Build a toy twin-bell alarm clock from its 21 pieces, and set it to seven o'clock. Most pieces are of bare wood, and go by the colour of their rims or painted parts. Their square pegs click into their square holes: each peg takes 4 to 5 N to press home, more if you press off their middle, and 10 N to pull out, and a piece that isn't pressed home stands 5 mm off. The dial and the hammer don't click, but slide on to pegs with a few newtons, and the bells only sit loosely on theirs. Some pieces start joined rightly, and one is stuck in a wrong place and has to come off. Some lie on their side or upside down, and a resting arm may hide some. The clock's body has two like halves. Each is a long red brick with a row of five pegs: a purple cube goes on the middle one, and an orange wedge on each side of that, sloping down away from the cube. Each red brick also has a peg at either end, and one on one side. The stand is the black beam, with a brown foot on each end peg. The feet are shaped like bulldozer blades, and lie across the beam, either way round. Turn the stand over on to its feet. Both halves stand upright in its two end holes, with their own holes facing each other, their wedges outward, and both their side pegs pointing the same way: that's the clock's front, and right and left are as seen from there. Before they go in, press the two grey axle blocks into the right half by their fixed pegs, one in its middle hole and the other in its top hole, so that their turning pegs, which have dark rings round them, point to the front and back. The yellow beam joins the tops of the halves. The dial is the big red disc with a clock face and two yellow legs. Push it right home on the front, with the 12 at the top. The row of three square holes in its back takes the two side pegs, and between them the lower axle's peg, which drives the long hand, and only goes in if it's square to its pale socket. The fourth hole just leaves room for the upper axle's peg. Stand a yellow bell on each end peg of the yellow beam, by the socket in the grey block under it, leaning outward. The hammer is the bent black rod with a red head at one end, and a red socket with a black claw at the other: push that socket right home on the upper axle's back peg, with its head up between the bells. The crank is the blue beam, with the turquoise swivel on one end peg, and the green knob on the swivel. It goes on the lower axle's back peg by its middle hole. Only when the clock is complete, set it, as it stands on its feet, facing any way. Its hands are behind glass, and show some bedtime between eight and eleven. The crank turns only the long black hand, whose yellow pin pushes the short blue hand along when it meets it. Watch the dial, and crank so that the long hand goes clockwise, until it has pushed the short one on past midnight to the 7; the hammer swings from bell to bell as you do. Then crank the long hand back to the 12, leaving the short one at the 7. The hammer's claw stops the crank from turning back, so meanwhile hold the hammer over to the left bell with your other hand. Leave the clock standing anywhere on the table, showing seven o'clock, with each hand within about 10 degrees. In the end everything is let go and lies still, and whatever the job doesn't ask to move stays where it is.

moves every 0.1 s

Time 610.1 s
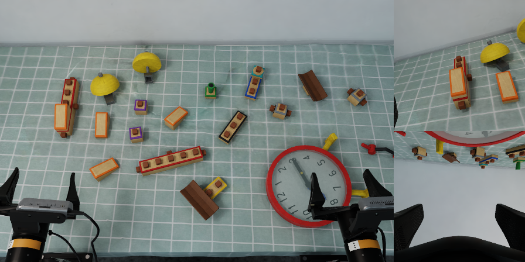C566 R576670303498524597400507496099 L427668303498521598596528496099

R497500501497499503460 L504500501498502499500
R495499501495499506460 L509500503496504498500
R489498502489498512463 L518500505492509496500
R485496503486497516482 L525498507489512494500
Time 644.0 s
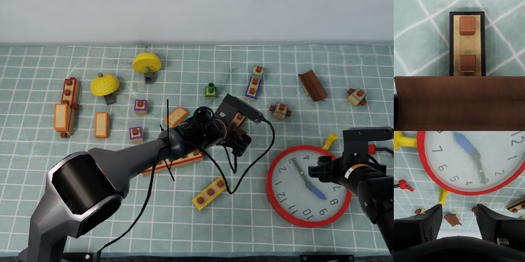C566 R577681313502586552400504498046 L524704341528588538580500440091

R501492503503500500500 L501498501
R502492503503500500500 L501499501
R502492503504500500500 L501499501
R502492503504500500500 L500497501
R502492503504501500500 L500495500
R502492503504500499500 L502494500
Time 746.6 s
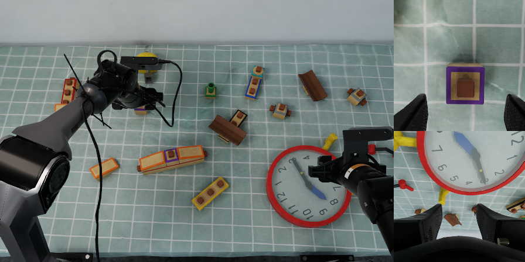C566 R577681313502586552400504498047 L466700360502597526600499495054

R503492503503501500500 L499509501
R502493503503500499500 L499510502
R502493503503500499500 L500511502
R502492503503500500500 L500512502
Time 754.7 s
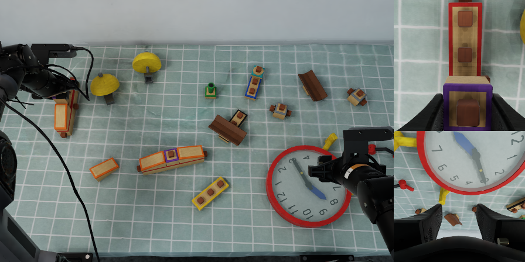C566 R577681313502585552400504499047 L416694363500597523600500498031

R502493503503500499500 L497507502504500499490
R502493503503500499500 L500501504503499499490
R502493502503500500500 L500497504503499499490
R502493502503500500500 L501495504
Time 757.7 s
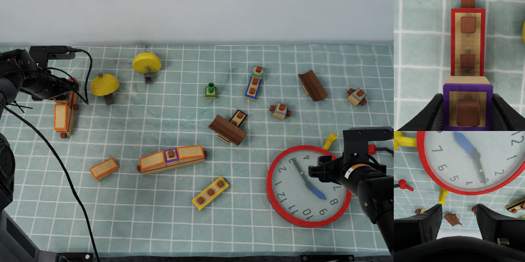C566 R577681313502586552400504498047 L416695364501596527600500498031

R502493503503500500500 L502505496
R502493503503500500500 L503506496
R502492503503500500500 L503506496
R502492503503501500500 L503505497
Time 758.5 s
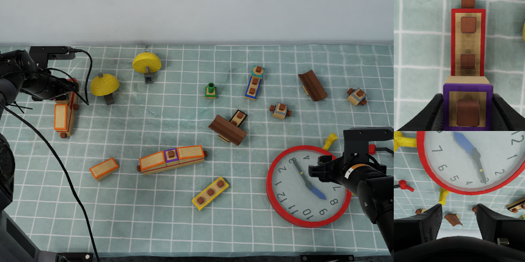C566 R577681313502586552400503499047 L416695364501596527600500499031

R502493503503500499500 L503505497
R502493502503500499500 L502505497
R502493502503500500500 L502505497
R503493503503500500500 L503505497
R502493503503500499500 L503505497
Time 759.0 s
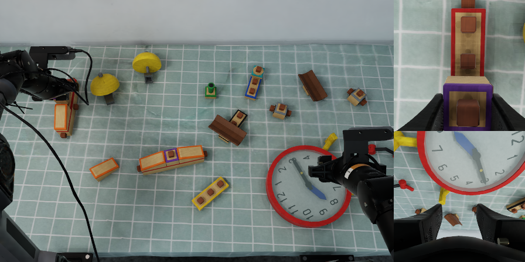C566 R577681313502586552400504499047 L416695364501596527600500499031

R502493502503500499500 L503505497
R502492503503500500500 L502505497
R502493503503500500500 L502504497
R501493503503500500500 L502504497
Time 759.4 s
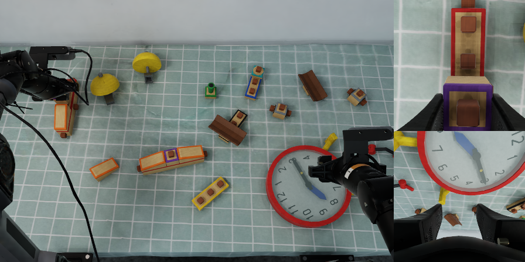C566 R577681313502586552400504498047 L416695364501596527600500499031

R502492503503500500500 L502504497
R502492503503500500500 L502504497
R502493503503500499500 L502504497
R502493503503501499500 L502504497
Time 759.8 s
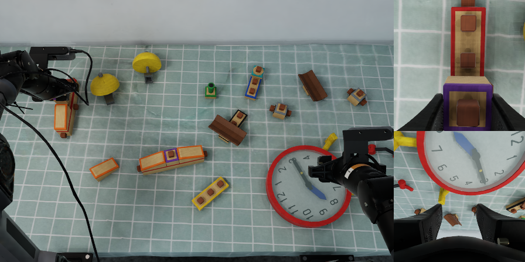C566 R577681313502586552400504498047 L416695363501596527600500499031

R502492503503501500500 L501504497
R502492503503501500500 L501502498
R502493503503500499500
R502493503503500499500
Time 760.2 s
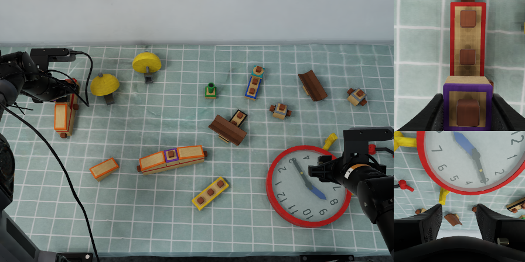C566 R577681313502585552400504499047 L416696363501597526600500499031

R502493503503500499500
R502492503503500499500
R502492503503500499500 L501502500
R502493502503500500500 L501503500
R503493503503500500500 L501504500
R502493503503500499500 L500504500
R502493502503500499500 L500504500
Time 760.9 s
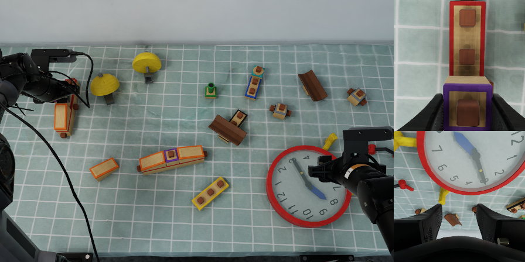C566 R577681313502586552400504498047 L416696363501596526600500499031

R502492503503500500500 L500504500
R502492503503500500500 L500504500
R501492503503500500500 L500505500
R502493503503500500500 L500506500
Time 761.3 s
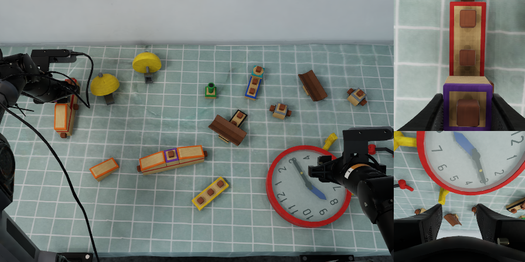C566 R577681313502586552400504498047 L416697363501596527600500499031

R502493503503500500500 L500507500
R502492503503500499500 L501515496496500499490
R502492503504501499500 L501523493494500499490
R502492503504501500500 L502528489492500498490
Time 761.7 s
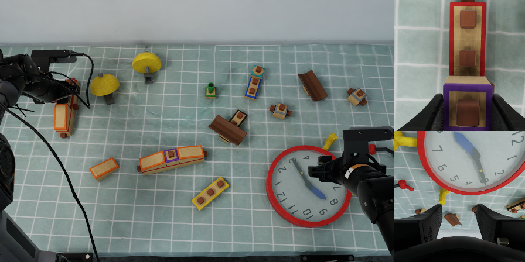C566 R577681313502586552400504499047 L416697363501596527600500499031

R502493503503501500500 L503534486490501498490
R502493503503500499500 L503540482487501498490
R502493503503500499500 L503547478485500497490
R502493503503500500500 L503546478485500497490
R502493502503500499500 L503544478486500497490
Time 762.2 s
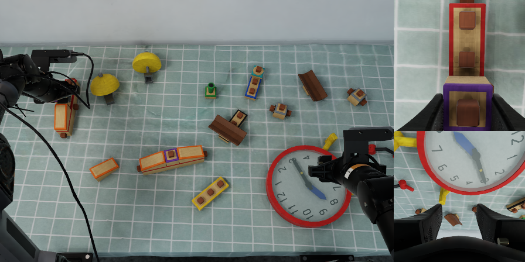C566 R577681313502586552400504499047 L416697363501596527600500498031

R502492503503500499500 L503542479486500498490
R502492503503500500500 L503541479486500498490
R502493503503500500500 L502529486491500498490
R501493502503500500500 L501518492495500499490
R502493502503500499500 L501514496496500499490
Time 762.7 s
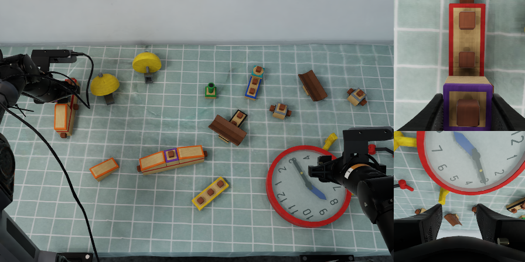C566 R577681313502586552400504498047 L416697363501596528600500498031

R502492503503500499500 L500507500499500500490
R502492503503500500500 L500508499
R502493503503500500500 L500509499
R502493503503500499500 L500509498
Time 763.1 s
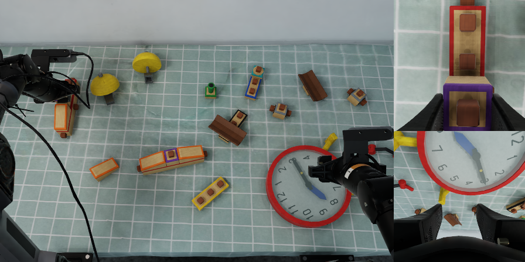C566 R577681313502586552400504498047 L416697364501596528600500498031

R502492503503500499500 L501509498
R502492503503501500500 L501509498
R502492503503501500500 L501509497
R502492503503500500500 L500509497
R502493503503500499500 L500509498
R502493503503500499500 L501509497
R502492503503501500500 L501509497
R502492503503501500500 L500509497
R502493503503500500500 L500509497
R502493503503500500500 L501509497
R502492503503500500500 L501509498
R502492503503500499500 L501509497
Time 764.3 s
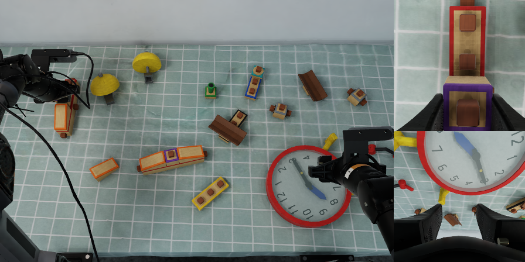C566 R577681313502586552400504498047 L416697364501596528600500498031

R502492503503500499500 L501509497
R502492503503501500500 L500509497
R502492503503501499500 L500509497
R502492503503500499500 L501509497
R503492503503500499500 L501509497
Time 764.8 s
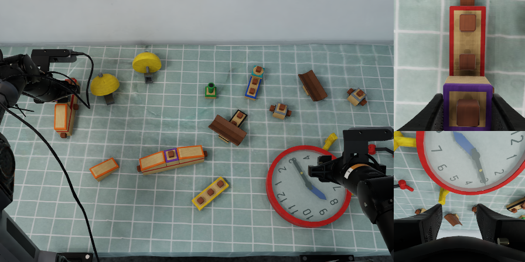C566 R577681313502586552400503499047 L416697364501596528600500498031

R503492503503500499500 L501509497
R502493503503500499500 L500509497
R502493503503500500500 L500509497
R502492503503500500500 L500508497
R502493503503500499500 L501508497
R502493503503500499500 L501509497
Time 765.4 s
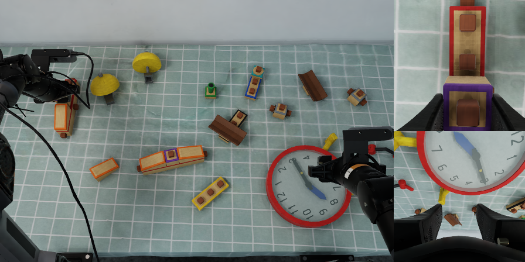C566 R577681313502586552400504498047 L416697364501596528600500498031

R502492503503500500500 L500509498
R502492503503500500500 L500501499499500500490
R502492503503500500500 L500494500500500500490
R502493503503501500500 L500494498498500500490
R502493503503501499500 L499493495497500500490
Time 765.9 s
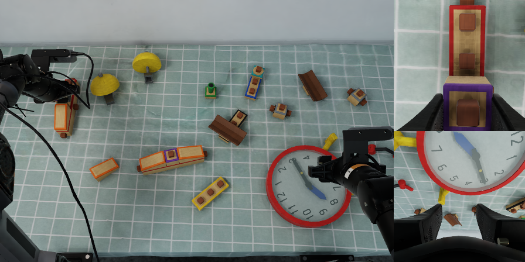C566 R577681313502586552400504498047 L416697363501596527600499498031

R502492503503501500500 L499494496
R503492503503501499500 L498495499
R503493503503500499500 L498496501
R502493503503500499500 L498496501
R502492503503500499500 L498496501
R502492503503500500500 L498496501
R502493502503500499500 L498496501
R501493503503500499500 L498496501
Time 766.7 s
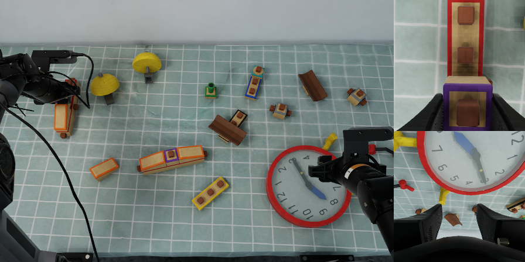C566 R577681313503585552400504499047 L416697362501597525600499498031

R502493503503500500500 L498497501
R503493502503500500500 L499497501
R502493502503500499500 L499498501
R501493503503500500500 L499498501
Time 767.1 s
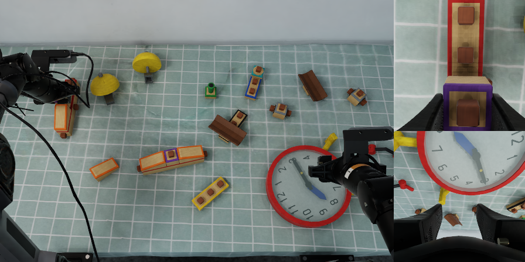C566 R577681313502586552400504499047 L416697362501597525600499499031

R502493503503500500500 L499498501
R502492503503500499500 L499498501
R502492503503500500500 L499498501
R501493503503500500500 L499498501
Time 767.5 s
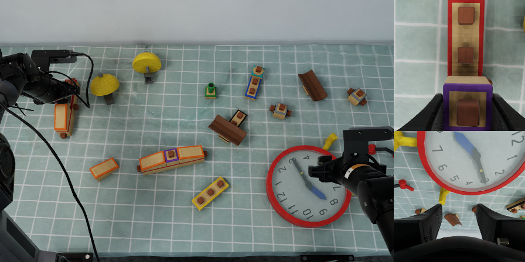C566 R578681313502586552400504498047 L416697362501597525600499499031

R501493502503500500500 L498498501
R502492503503500500500 L499498501
R502492503503500500500
R502492503503500499500
R502493503503501499500
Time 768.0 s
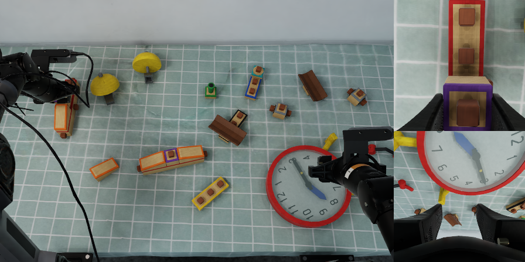C566 R577681313502586552400504498047 L416696362501597526600499498031

R502492503504501500500
R502492503503501500500
R502493503503500499500
R501493503503500499500
R502493502503500500500
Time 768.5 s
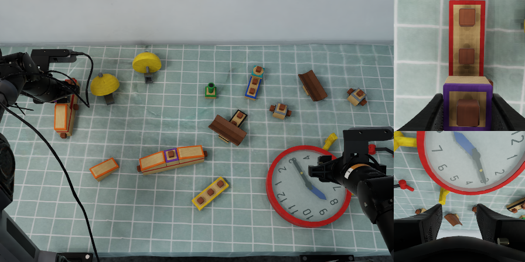C566 R577681313502585552400504499047 L416696363501597526600499498031

R502493503503500500500
R502493503503500499500
R502492503503500499500
R502493503503500500500
R502493502503500500500
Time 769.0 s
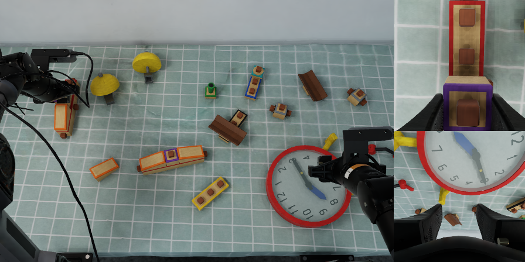C566 R577681313502586552400504498047 L416696363501597526600499498031

R502493502503500500500 L500501500
R502493503503500499500
R502492503503500499500 L500502500
R502492503503501500500 L500503500
R502492503503500500500 L500504500
R502492503503500499500 L500504500
R502493503503500499500 L500505500
R502493503503501500500 L500506500
R503492503503501500500 L500508500
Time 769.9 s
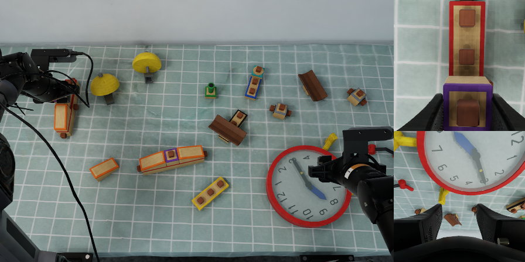C566 R577681313502586552400504498047 L416696363501597526600499498031

R502492503503500500500 L500510500
R502493503503500499500 L500509499
R502493503503500499500 L500509498
R502492503503501500500 L500509497
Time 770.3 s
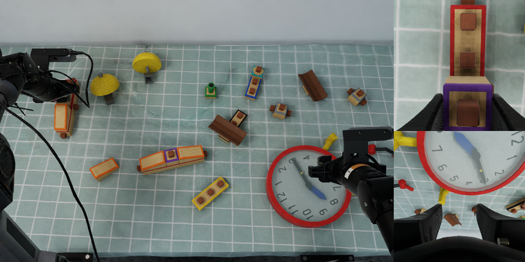C566 R577681313502586552400504498047 L416696363501596527600500498031

R502493503503501500500 L500509497
R502493503503500500500 L501509498
R502492503503500500500 L501509498
R502492503503500500500 L500509498
R502493503503501499500 L501509498
R502492503504501499500 L501509498
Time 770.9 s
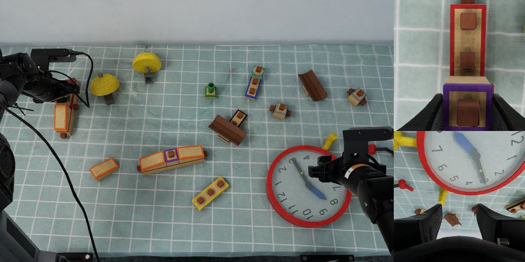C566 R577681313502586552400504498047 L416696363501596527600500499031

R502492503503501500500 L500509498
R502493503503500500500 L500509498
R502493502503500499500 L501509498
R502492503503500499500 L501509498
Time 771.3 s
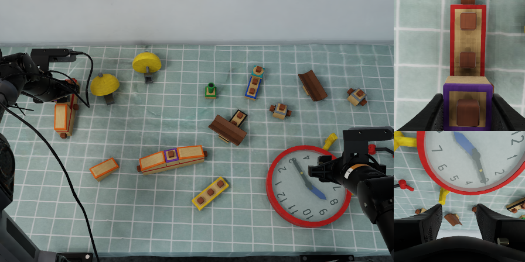C566 R577681313502585552400504499047 L416696363501596527600500499031

R502493503503500500500 L500509497
R502493502503500500500 L501509498
R502493502503500500500 L501509498
R502493503503500500500 L500509498
R502492503503500499500 L501509498
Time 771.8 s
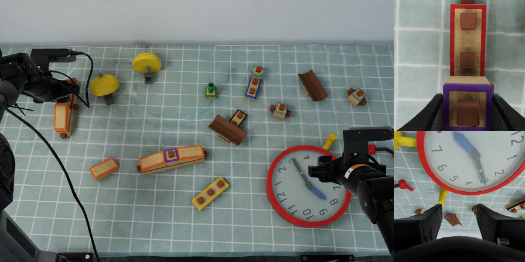C566 R577681313502586552400504498047 L416696363501596527600500499031

R502492503503500499500 L501509498
R502493503503500500500 L500509498
R503492503503500499500 L501509498
R502492503503500499500 L500509498
R502493503503501500500 L500509498
R502493503503501500500 L500509498
R502492503503500499500 L500509498
R502492503503500499500 L500505497
R502492503503500500500 L500502497
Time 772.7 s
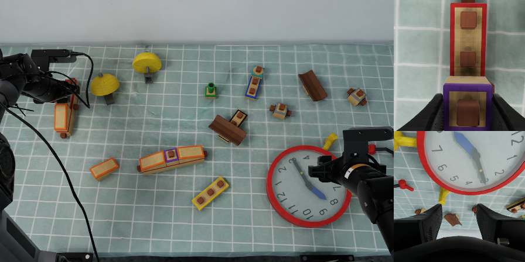C566 R577681313502586552400504498047 L416697363501596527600500499031

R502493503503500500500 L500498498
R502493503503500499500 L500496498
R502492503503500499500 L500497498
R502492503503501500500 L500496499
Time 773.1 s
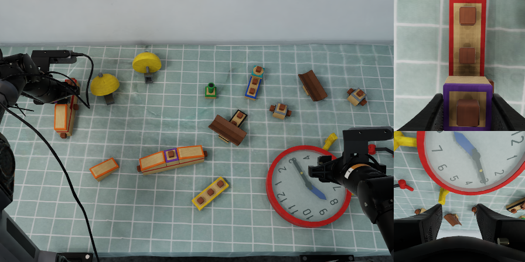C566 R577681313502586552400504498047 L416697362501597526600499498031

R502493503503501500500 L501496500
R502493503503500499500 L501496501
R502492503503500499500 L501496501
R502492503503500499500 L500496501
R503493503503500499500 L500496501
R503493503503501500500 L500496501
R502492503503500500500 L500496501
R502492503503500500500 L500496501
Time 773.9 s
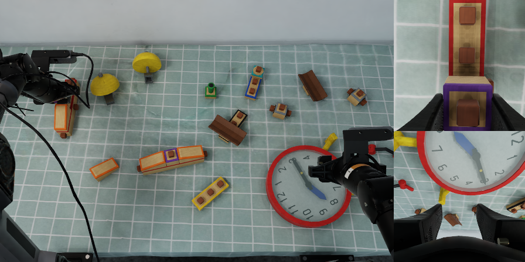C566 R577681313502586552400504498047 L416697362501597525600499498031

R502493503503500499500 L500496501
R502492503504500499500 L500497500
R502492503503501500500
R502492503503501500500
R502493503503500499500
R502493503503500499500
R502492503503500499500
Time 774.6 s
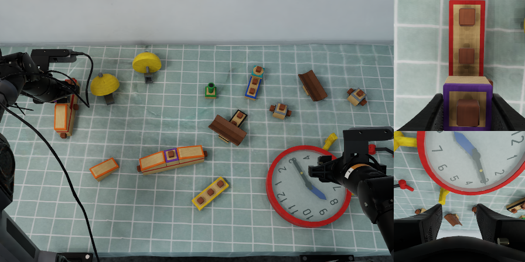C566 R577681313502586552400504498047 L416696362501597526600499498031

R502492503503501500500
R502493503503500500500
R502492503503500499500
R502492503503500499500
R502493503503500500500
R502492503503500500500
R501492503503500500500
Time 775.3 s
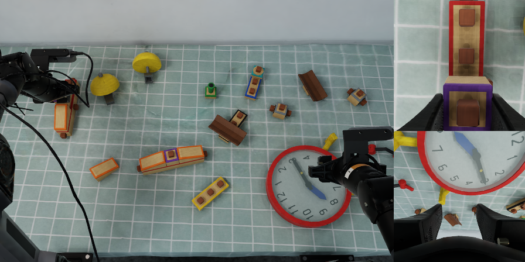C566 R577681313502586552400504498047 L416696362501597526600499498031

R502492503503501500500
R502493503503501499500
R502493503503501500500
R502492503503500500500
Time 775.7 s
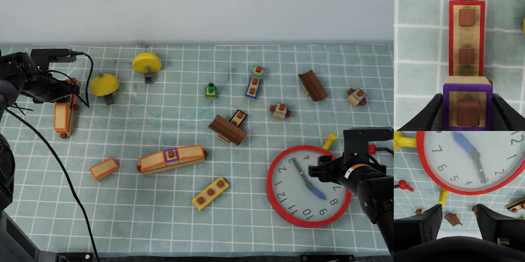C566 R577681313502586552400503499047 L416696362501597526600499498031

R502492503503500499500
R502492503503500499500
R502493503503500500500 L500502500
R502493503503500499500 L501503500
R502492503503500499500 L501504500
R502492503503500500500 L500504500
R502493503503500500500 L500505500
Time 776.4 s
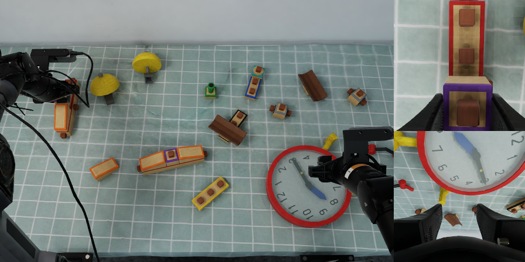C566 R577681313502586552400504498047 L416696362501597526600499498031

R502493503503500500500 L500506500
R502492503503501500500 L499506500
R502492503504500499500 L499507500
R502492503503501500500 L500508500
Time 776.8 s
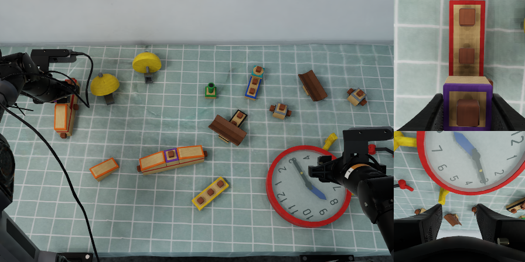C566 R577681313502586552400504498047 L416696362501597526600499498031

R502492503503500499500 L500510500
R502492503503500499500 L500509500
R502493503503500499500 L500508500
R503493503503501499500 L500508500
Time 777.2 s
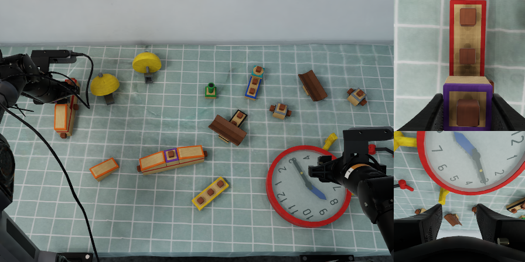C566 R577681313502586552400504498047 L416697362501596526600500499031

R503492503503501500500 L500508500
R502492503503500500500 L500507500
R502493503503500499500 L500506500
R502493503503500499500 L500506500
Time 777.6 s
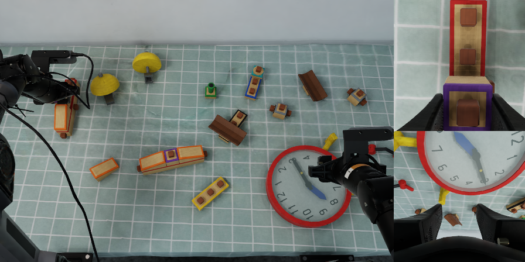C566 R577681313502586552400504498047 L416697363501596527600500499031

R502492503503500500500 L500506500
R502492503503500500500 L500505500
R502493503503500500500 L500505500
R502492503503500499500 L500505500
R502492503504500499500 L500505500
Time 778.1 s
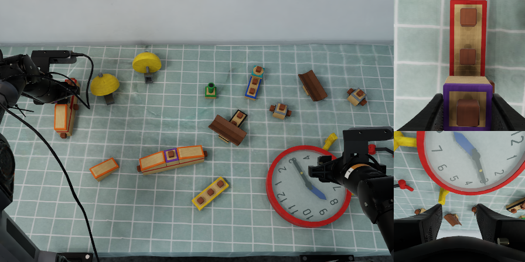C566 R577681313502586552400504498047 L416697363501596527600500499031

R502492503504501500500 L500505500
R502492503503501500500 L500505500
R502493503503500499500 L500505500
R502492503503500499500 L500505500
R502492503503500499500 L500504500
R502493503503500499500 L500505500
R502493503503500499500 L500505500
R503492503503501499500 L500504500
R503492503503501500500 L500504500
R503493503503500500500 L500505500
